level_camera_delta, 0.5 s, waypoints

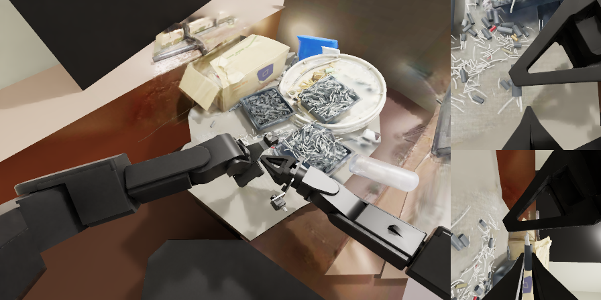R 108 494 256, -80 8 59, -3 -100 8, 8. L 69 506 232, 40 90 20, 47 -1 -88, 0. Base. Camera 602, 0 86 50, 100 0 0

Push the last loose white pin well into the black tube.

R500500500500500500494 L498500503501500501500
